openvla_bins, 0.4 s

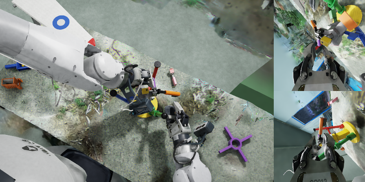R 126 49 870, -15 -89 44, -48 45 75, 24. L 38 -34 847, 60 8 79, -77 30 56, 22. Camera 956, 0 -34 -94

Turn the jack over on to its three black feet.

128 127 127 128 128 128 49 123 127 121 128 128 128 45
